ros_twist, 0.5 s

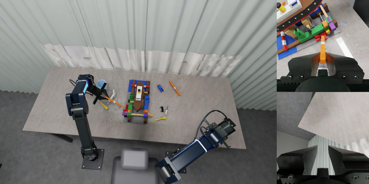R 141 -467 315, 32 -51 -80, 83 55 -2, 25. L 389 220 181, -9 -61 -79, -89 40 -21, 12. Camera -82 -27 1173, 47 2 -88, 4 -100 0

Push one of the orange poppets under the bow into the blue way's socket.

right_twist: {linear: {x: 0.000, y: 0.000, z: 0.000}, angular: {x: 0.00, y: 0.00, z: 0.00}}
right_gripper: {position: 0.026}
left_twist: {linear: {x: -0.036, y: -0.046, z: -0.027}, angular: {x: -0.52, y: 0.64, z: 0.53}}
left_gripper: {position: 0.000}
